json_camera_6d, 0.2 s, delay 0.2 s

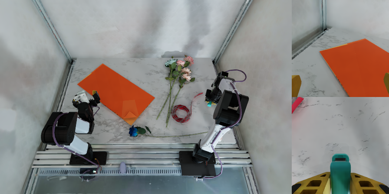R 421 32 1044, 4 45 89, 94 28 -19, 20. L -370 -12 984, -31 -73 61, 94 -35 7, 93. Camera 967, 1 -51 -86
{"right": {"position": [0.421, 0.032, 1.044], "rotation": [0.335, -0.846, 0.415, 0.942, 0.282, -0.185], "gripper": 0.020}, "left": {"position": [-0.370, -0.012, 0.984], "rotation": [-0.163, -0.592, -0.789, 0.936, -0.345, 0.066], "gripper": 0.093}}

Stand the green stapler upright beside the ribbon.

{"right": {"position": [0.431, 0.020, 1.066], "rotation": [0.324, -0.880, 0.348, 0.945, 0.283, -0.164], "gripper": 0.000}, "left": {"position": [-0.370, -0.013, 0.984], "rotation": [-0.163, -0.592, -0.789, 0.936, -0.345, 0.066], "gripper": 0.093}}
